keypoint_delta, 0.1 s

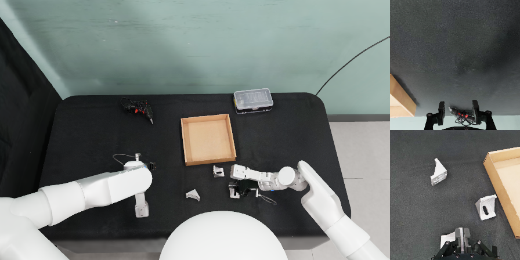R 134 1122 387, -66 73 17, 14 -11 98, 6. L -194 1085 450, -6 87 49, -99 0 -11, 46. Camera 1186, 0 88 48, 100 1 0

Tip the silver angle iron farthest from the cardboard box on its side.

R488489501517512502513512490 L500500500495500499504500500
